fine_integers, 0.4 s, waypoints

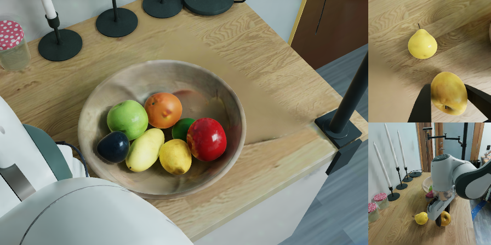R 538 47 47, -1 0 -100, -49 -87 1, 72. Camera 150 14 785, 46 -33 -83, -58 -81 0
53809,4698,4749,30344,-7950,-115,7217

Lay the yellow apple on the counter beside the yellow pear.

53976,4645,4390,30344,-7948,-111,7980
